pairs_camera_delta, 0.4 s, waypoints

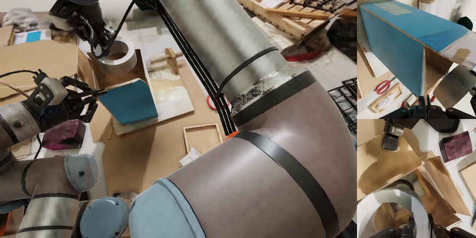R -238 -215 513, -10 37 92, -96 -30 2, 21. L -225 -79 478, 54 -44 72, -27 -90 -35, 3. Camera 760, -3 -42 -91

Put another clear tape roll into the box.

R: position x=-1 y=+35 z=+100 rotation rx=+0.0 ry=-0.1 rz=+0.1 grip=-21 | L: position x=+0 y=+0 z=+0 grip=-3
